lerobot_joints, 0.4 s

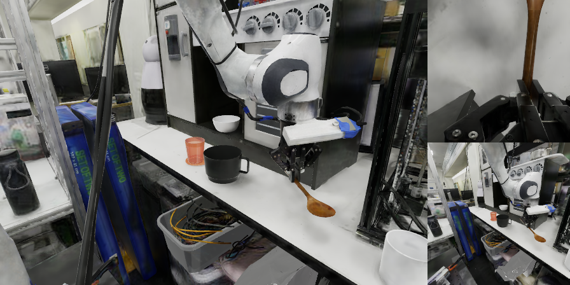R joints -6 21 -5 -119 6 145 -64, 605 -110 82, 11 1 -99, -73 68 -8, 10. Camera 56 -342 400, 68 64 -36, 68 -74 -4
{"j1.pos": -5.6, "j2.pos": 20.6, "j3.pos": -5.0, "j4.pos": -119.3, "j5.pos": 5.9, "j6.pos": 145.2, "j7.pos": -64.1, "grip.pos": 12}

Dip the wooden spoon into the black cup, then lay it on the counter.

{"j1.pos": 4.9, "j2.pos": 11.6, "j3.pos": -6.1, "j4.pos": -116.2, "j5.pos": -13.9, "j6.pos": 123.7, "j7.pos": -48.8, "grip.pos": 0}
